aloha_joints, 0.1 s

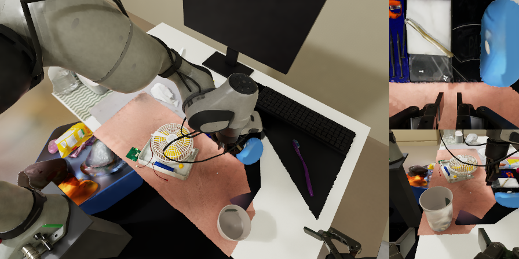R joints 52 -65 -94 -151 -19 123 -97, 350 -327 175, 7 82 -57, 100 -9 0, 88. L joints -21 35 -13 -108 12 142 -35, 532 -37 37, 0 0 -100, -11 -99 0, 22. Camera 208 -137 715, 42 30 -86, 58 -81 0
[-0.361, 0.619, -0.226, -1.885, 0.212, 2.471, -0.603, 0.25, 0.904, -1.136, -1.647, -2.630, -0.336, 2.143, -1.696, 1.00]

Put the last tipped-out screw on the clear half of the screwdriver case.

[-0.422, 0.495, -0.256, -2.061, 0.194, 2.517, -0.705, 0.35, 0.904, -1.136, -1.647, -2.630, -0.336, 2.143, -1.696, 1.00]
